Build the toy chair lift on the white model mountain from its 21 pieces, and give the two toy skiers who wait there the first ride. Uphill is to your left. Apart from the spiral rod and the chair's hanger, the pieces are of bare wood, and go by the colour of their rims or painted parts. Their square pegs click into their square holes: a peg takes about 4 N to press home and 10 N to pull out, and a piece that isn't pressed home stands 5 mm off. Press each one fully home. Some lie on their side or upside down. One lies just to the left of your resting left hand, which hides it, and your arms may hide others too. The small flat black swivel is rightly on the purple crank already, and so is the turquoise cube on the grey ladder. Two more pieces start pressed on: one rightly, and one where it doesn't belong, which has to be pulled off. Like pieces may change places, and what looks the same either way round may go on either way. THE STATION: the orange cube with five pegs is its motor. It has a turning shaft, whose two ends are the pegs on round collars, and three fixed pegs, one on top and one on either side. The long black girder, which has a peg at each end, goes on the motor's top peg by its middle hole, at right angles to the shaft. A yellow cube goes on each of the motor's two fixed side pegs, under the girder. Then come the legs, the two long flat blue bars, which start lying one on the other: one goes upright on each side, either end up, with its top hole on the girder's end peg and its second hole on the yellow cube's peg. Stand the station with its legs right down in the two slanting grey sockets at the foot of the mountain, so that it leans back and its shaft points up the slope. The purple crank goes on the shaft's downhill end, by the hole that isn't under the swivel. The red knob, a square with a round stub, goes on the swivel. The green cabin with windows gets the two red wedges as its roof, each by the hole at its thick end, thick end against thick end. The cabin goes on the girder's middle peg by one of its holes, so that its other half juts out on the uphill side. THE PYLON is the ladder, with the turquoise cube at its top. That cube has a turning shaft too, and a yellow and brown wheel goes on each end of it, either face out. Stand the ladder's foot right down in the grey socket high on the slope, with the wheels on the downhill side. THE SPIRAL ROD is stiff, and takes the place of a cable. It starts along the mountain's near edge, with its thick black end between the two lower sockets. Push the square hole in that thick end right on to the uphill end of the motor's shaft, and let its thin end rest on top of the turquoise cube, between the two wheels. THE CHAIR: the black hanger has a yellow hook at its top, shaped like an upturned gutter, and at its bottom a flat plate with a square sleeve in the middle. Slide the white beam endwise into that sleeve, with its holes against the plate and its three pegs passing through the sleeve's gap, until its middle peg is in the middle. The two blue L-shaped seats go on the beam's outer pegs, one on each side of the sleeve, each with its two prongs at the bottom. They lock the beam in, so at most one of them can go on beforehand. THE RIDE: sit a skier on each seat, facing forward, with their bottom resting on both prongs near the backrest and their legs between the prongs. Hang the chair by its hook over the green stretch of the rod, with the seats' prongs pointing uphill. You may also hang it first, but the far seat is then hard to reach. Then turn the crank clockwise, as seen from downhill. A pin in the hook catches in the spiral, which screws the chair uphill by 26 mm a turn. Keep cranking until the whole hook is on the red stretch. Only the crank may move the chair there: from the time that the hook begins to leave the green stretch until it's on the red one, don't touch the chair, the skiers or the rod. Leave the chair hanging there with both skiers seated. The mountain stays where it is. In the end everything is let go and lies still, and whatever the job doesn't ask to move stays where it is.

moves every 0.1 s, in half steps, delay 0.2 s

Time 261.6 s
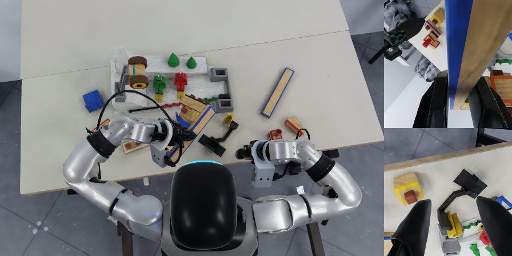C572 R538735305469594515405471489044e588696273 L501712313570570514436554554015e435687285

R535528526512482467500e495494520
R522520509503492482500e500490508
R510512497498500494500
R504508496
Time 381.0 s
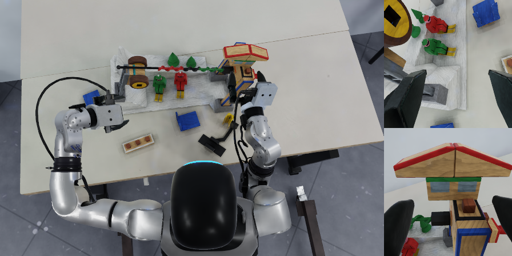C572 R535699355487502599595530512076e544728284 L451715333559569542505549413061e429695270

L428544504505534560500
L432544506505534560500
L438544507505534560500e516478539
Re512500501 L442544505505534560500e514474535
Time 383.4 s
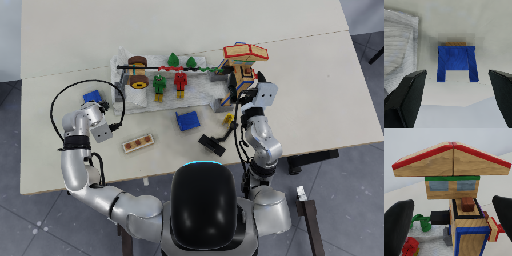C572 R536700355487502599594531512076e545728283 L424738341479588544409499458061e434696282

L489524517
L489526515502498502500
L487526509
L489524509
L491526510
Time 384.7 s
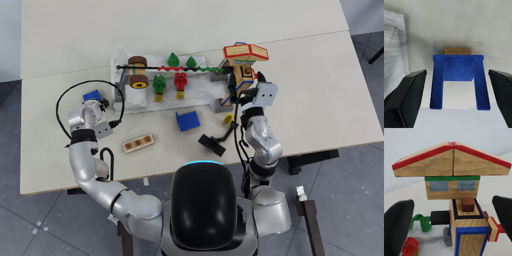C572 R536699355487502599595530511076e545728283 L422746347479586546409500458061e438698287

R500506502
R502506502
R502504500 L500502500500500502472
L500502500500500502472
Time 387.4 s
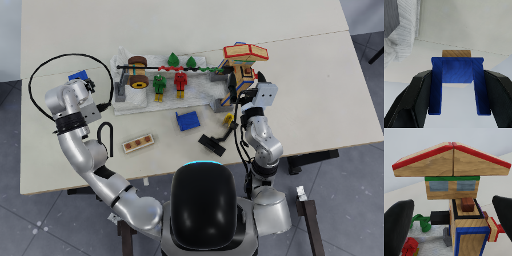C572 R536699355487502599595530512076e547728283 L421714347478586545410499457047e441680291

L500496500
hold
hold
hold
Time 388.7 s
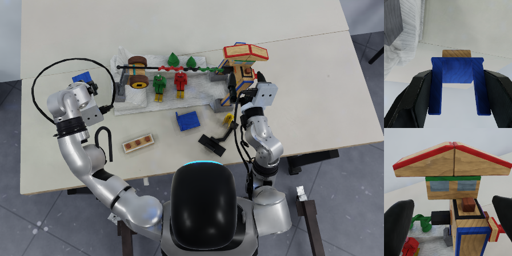C572 R536699355487502599594531512076e548728283 L423718348481585549409503459047e439685289

L516492507525498487490e480532471
L516484503527498487490e480532467
L514474499527496485490e480530463
L511468491529494486490e480526459
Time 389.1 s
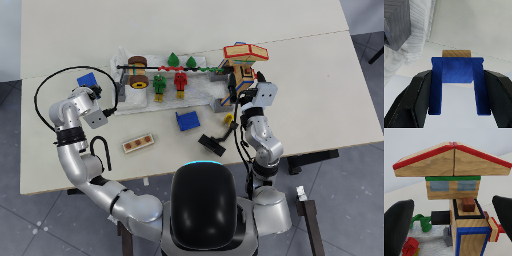C572 R536699355487502599594531512076e548728283 L425721348486581556409513459047e435691285

L507462484529492488490e480522455
L509454478527492489490e481518451
L511446475526492491490e482512453
L512444469522494493490e485506451
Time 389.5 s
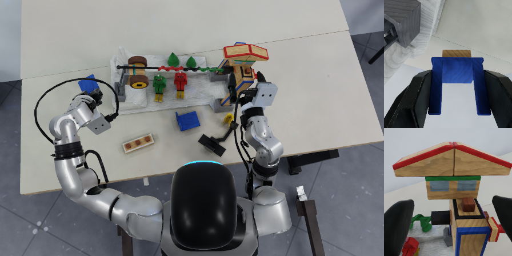C572 R536699355487502599594531512076e548728283 L427720345489575565412523458047e432696277

L514444463520494495490e487502451
L518442461518496497490e487496451
L524448457514498499490e489492451
L530450458512500501490e490486455
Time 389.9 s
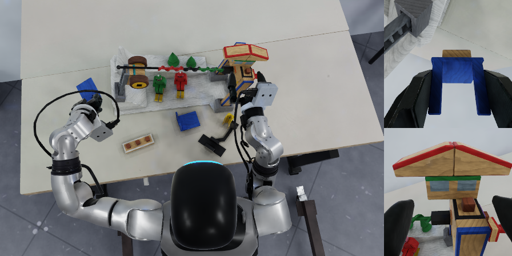C572 R536700355487502599594531512076e548728283 L429714339489570570414529457047e429698269

L536458456508502502490e492484460
L540464456504504504490e494480464
L544470456500504506490e496478468
L544478456498506506490e497476474
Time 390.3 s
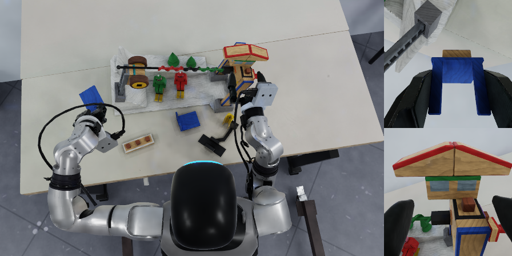C572 R536700355487502599594531512076e548728283 L434710330489569572414529459047e428696261

L544484458496506506490e497478476
L540490460494506506490e499478480
L538494462492506506490e499478486
L532500466490506505490e501482488
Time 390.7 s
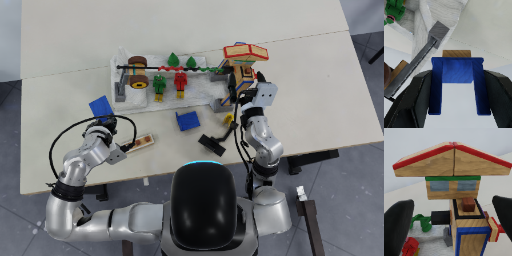C572 R536700355487502599594531512076e548728283 L442708322489571569411524461047e427693256

L528500469492506506490e500484492
L521502475492504506490e500486494
L513502481494502504490e500488494
L507500488e500492498
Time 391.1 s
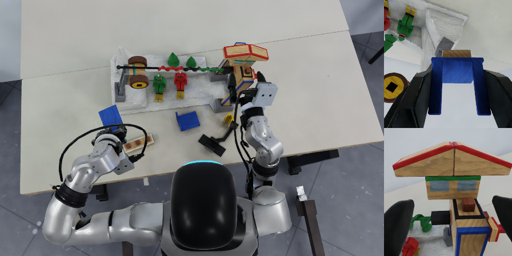C572 R536700355487502599594531512076e548728283 L448709316489575565408518464047e427690254

L500500496e500496498
hold
L494500500
L494500500
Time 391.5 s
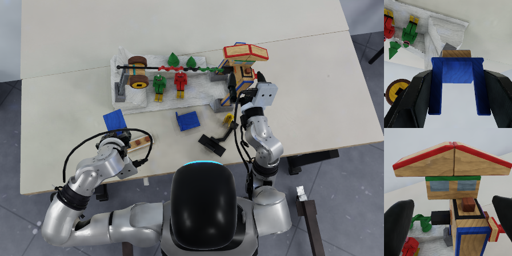C572 R536700355487502599594531512076e548728283 L450709314490576564407516466047e427689254

L494500500
L494500500
L496500502
hold
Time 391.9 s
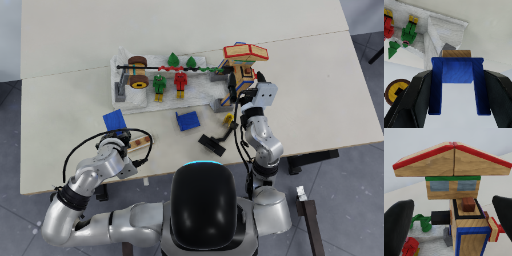C572 R536700355487502599594531512076e548728283 L450709314489576564408516465047e427688253

hold
hold
hold
L500526500
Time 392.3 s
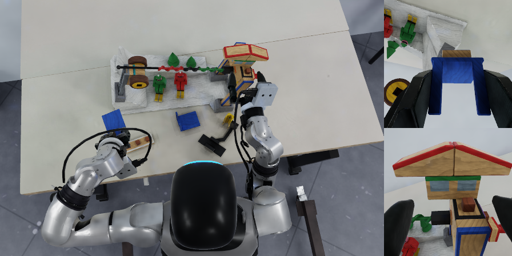C572 R536700355487502599594531512076e548728283 L449709314489576564408516465047e427689253

L500552500
L500582498
L502596500
L502596500
L502590500
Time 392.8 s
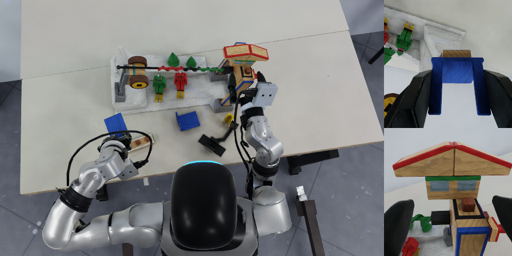C572 R536700355487502599594531512076e548728283 L449718314489577563409517463047e427691251

L504576498
L504566498
L504540498
L502520498
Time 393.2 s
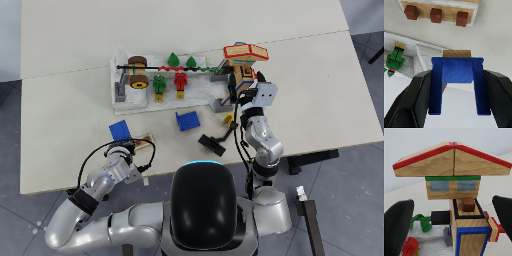C572 R536700355487502599594531512076e548728283 L449733314489577563408517463047e428694250

L504504498
L504500498
L504500498
L504500498
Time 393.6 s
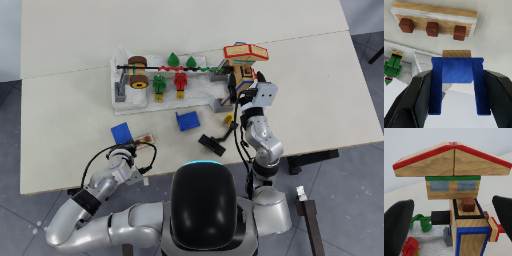C572 R536700355487502599594531512076e548728283 L449737314488577563408516463047e428695250

L506500498
L504500498
hold
hold
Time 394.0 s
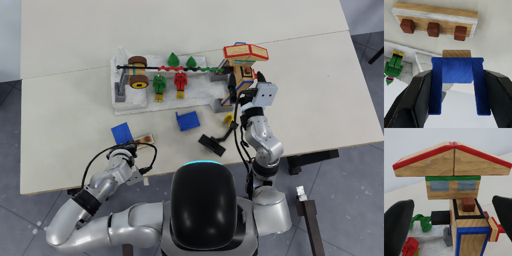C572 R536700355487502599594531512076e548728283 L449737314489577563408516464047e428695250

hold
L501502484
L502506468
L504510466502500502490
L503508478
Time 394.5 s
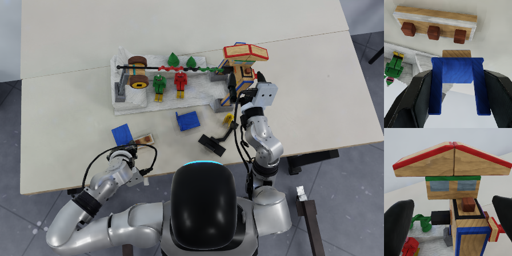C572 R536700355487502599594531512076e548728283 L450738312489577563409517463047e428695248

L503504490
L502504494
L504506500
L504512500
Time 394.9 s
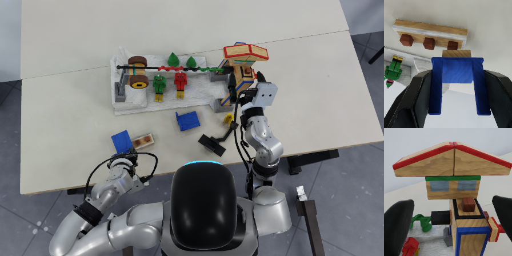C572 R536700355487502599594531512076e548728283 L450739308488576564408516463047e429698243

L502514500
L498514498
L498512498
L500510498
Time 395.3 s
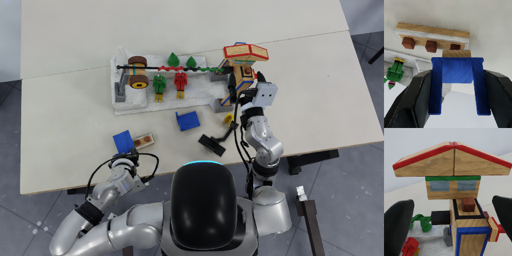C572 R536700355487502599594531512076e548728283 L450740309488576564408516464047e429698244

L500508504
L502508506
L502508508
L502510504
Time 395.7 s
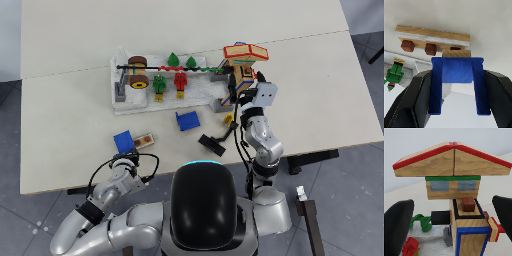C572 R536700355487502599594531512076e548728283 L450741309489576564408517464047e429699244

L500508504e502514508
L502508504e502514506
L502508504
L502510502
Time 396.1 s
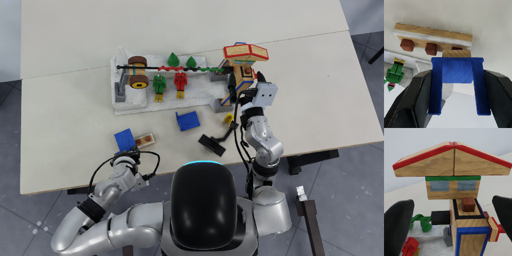C572 R536700355487502599594531512076e548728283 L451741311489575565408517464047e429700246

L500506502484498507490
L500504500471498512490
L502506496459498514490
L501516486453498514490
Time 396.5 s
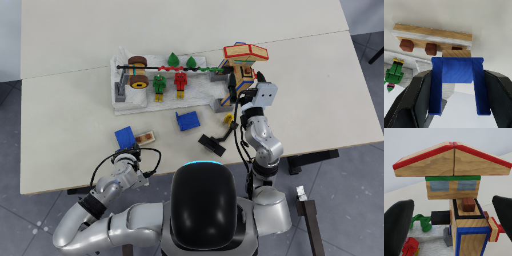C572 R536700355487502599594531512076e548728283 L451740314485577562408512464047e429701251

L497524478462498508490
L496532470472498502490
L493528474482494499490
L497526478484490499490
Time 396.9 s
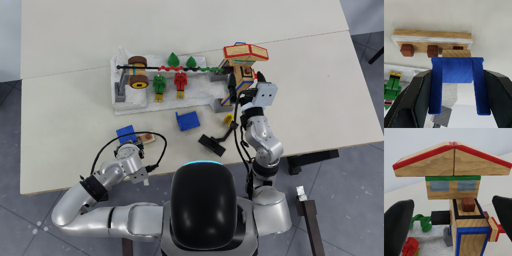C572 R536700355487502599594531512076e548728283 L452740314481585550407501463047e428699260

L497528478482492499490
L497530476482494499490
L497528476482506499490e496478498
L495528474484514499490e494466494
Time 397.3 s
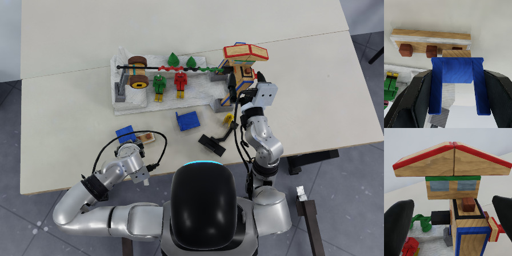C572 R536700355487502599594531512076e548728283 L452740314480585548408501460047e428699261

L495528474484510499490
L497528476484500497490
L503514484490496497490
L500500494498494500490
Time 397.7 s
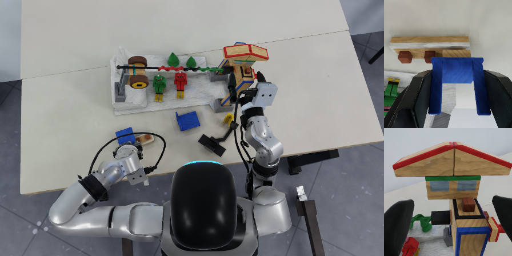C572 R536700355487502599594531512076e548728283 L451742312481587546407499464047e428695261

L500496496500496500490
L500492498502498500490
L500494500
L500494502
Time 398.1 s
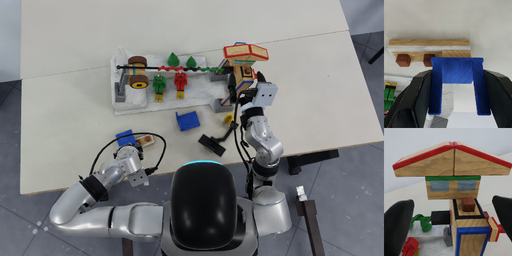C572 R536700355487502599594531512076e548728283 L451743311481587544407499462047e428696260

L500496502
hold
hold
hold
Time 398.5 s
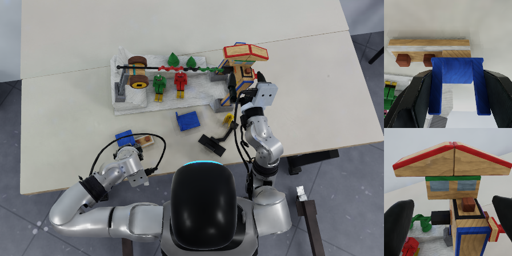C572 R536700355487502599594531512076e548728283 L451742311480587545408499462047e428696260

hold
hold
hold
R521508485494494494500
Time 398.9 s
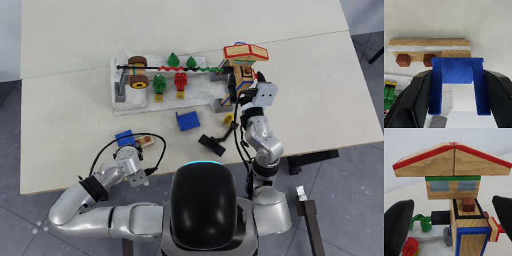C572 R536700355487502599594531512076e549728283 L451742311480587545408499462047e428695260

R540518470491488489500
R559532449483478481500
R567540438477472477500
R568548428470466470500
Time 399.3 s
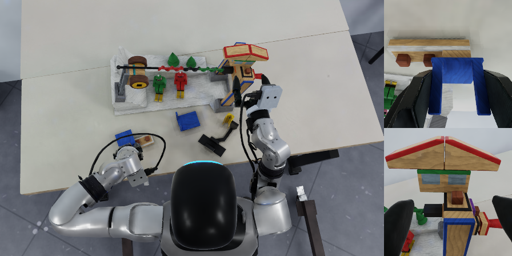C572 R540702352483507598595526515076e553728282 L451742311480587545408499462047e428695260

R564554425466462468500e632450421
R548556430464458466500e627432411
R533550440466458470500
R508542454469458474460
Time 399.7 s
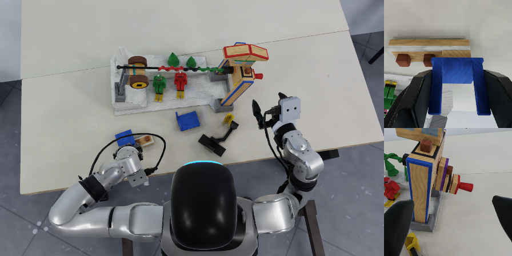C572 R552712339468531589595510530076e571723273 L451742311480587545408499462047e428695260

R508548462470464468460
R492550472468464466460
R481554477468464464478e527430523
R465554486466464464490e515436553
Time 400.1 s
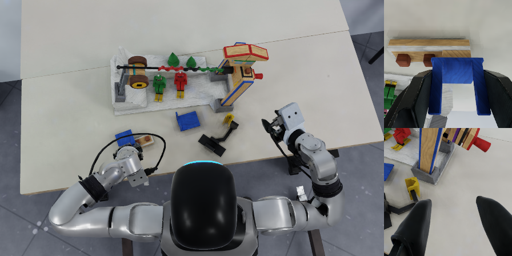C572 R553721330454556569585503553038e585710265 L451742311480587545408499462047e428695260

R454556492466466466500
R440556497466470470500
R442564495464474470500
R456568496469482476500e464492572
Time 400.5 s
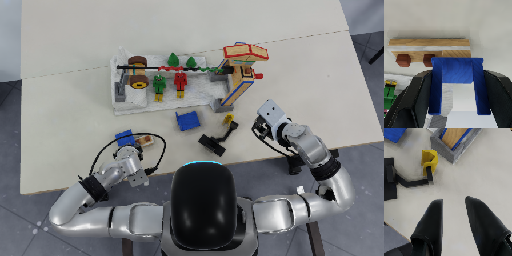C572 R545729328454576547569497572022e586700274 L451742311480587545408499462047e428695260

R474572497477490481500e474498545
R494548500489498489500
R496516504
R503496510
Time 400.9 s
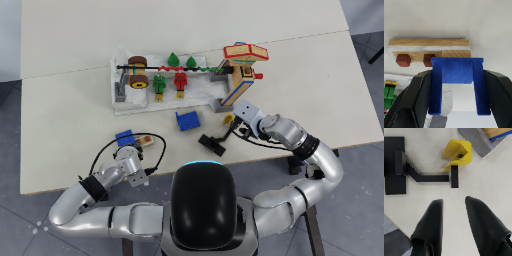C572 R536741326461588526558502582022e581699287 L451742311480587545408499462047e428695260

R503490514506504500500
R503488514506504500500
R501486514506504502500
R501488512
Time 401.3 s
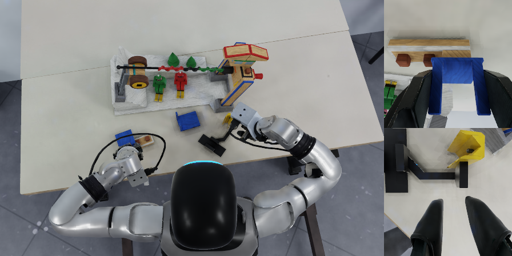C572 R536742326462589526558502582022e580699288 L451742311480587545408499462047e428695260

R502492508
R502496504
hold
hold
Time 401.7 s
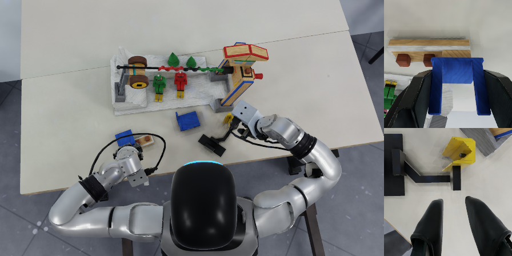C572 R536741328461588528559501581022e580699288 L451742311480587545408499462047e428695260

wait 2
R492514508
R487526515
R487528513500498500500
R491526512
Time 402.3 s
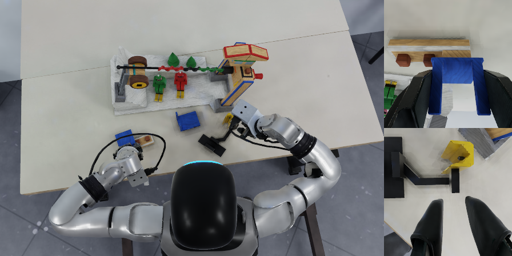C572 R535741329460587528559501581022e580699288 L451742311480587545408499462047e428695260

R489524509
R488524507
R490520505
R494514504
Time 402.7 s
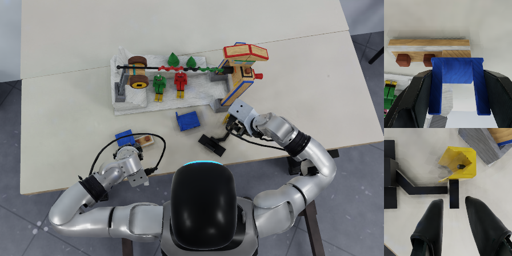C572 R534745331460587528559501581022e578701289 L451742311480587545408499462047e428695260

R494514504
R492514504
R490516503e496500506
R492514504e498498504
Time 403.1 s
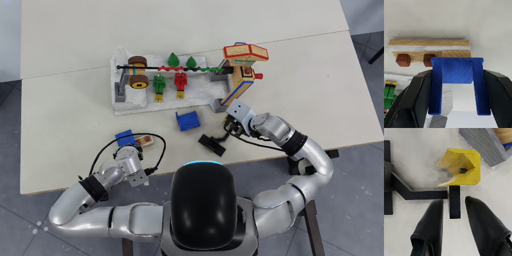C572 R533748331460587528559501581022e577703290 L451742311480587545408499462047e428695260

R494510500
R494506496
R494502496
R496502496
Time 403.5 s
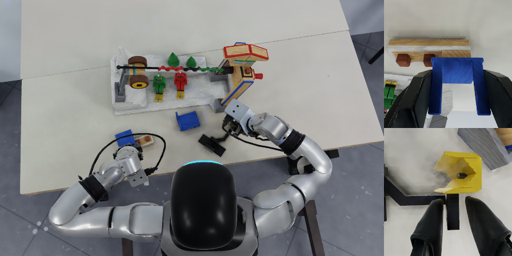C572 R532750333461587529559500581022e576703291 L451742311480587545408499462047e428695260

R494502496498498502478
R496502498498500502478
R498500498500500502490
R498500498500500502493
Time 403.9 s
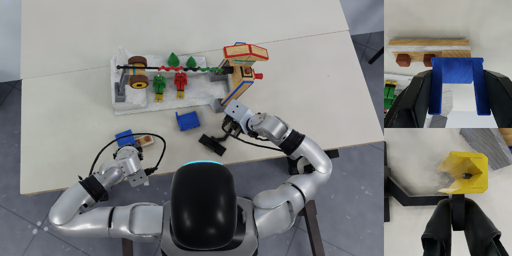C572 R532750332461587528559500581009e576703291 L451742311480587545408499462047e428695260

R498500498500500500493
R500500500500500500493
hold
hold
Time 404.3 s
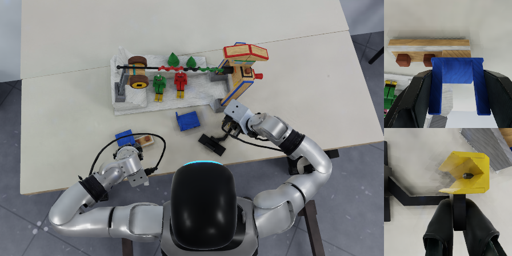C572 R532750332460587528559501581008e576703291 L451742311480587545408499462047e428695260

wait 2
R502482500 L500482500
R502464500 L500462500
R502450502512506505493 L514450501508510498490
R504446504526512509493 L528448505518520495490
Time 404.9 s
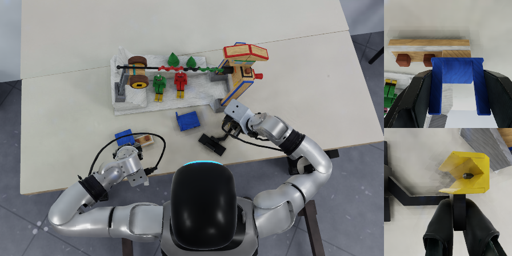C572 R532749332460587528559501581008e577703290 L451740311480587545408498462047e428694260

R508454506539520516493 L549450517530536494490
R507458512549524519493 L559448529540546496490
R505458518557526523493 L564452531542554502490
R505454522561526523493 L567460526538554504490
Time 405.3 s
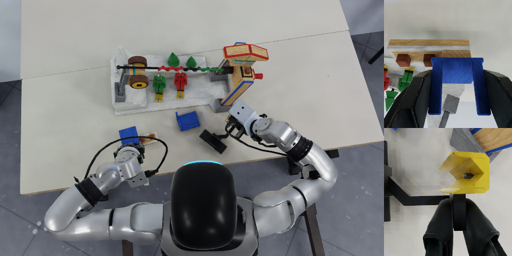C572 R534743332459581543566493575008e580704285 L456733312489583555403504475047e427691258

R507454524561526521493 L569464524534556508490
R507454524559526519493 L571468522532556510490
R507458520553522517493 L565476520523550513490
R507464514547520515493 L557484515519544515490
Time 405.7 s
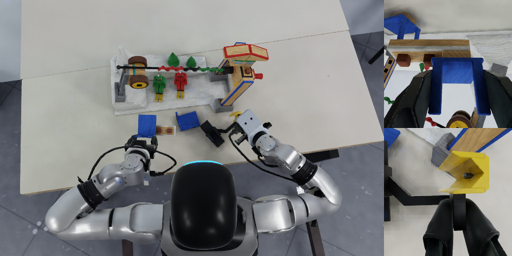C572 R535739333460559570578482559008e583710272 L468724317510567574400505509047e427692259

R502474508532512508493 L553494515511540517490e507534548
R496486502516504505493 L553506511507542522490e513556557
R496494500e506492502 L553500523510544531490
R496500498e506492502 L544500530512542541490
